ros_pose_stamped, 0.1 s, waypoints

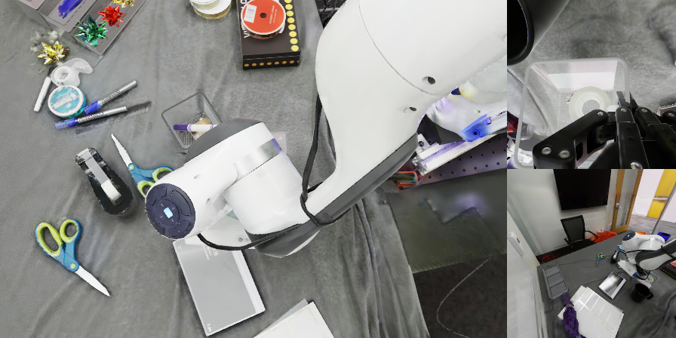R 462 64 81, -31 -36 -88, 93 -31 -20, 3. Camera 491 302 848, -6 -30 -95, -98 21 0
pose: {position: {x: 0.4616, y: 0.0636, z: 0.0808}, orientation: {x: 0.773, y: 0.585, z: -0.239, w: 0.050}}
gripper: {position: 0.0030}

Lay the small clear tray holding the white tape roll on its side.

pose: {position: {x: 0.4750, y: 0.0522, z: 0.0773}, orientation: {x: 0.792, y: 0.522, z: -0.295, w: 0.118}}
gripper: {position: 0.0000}
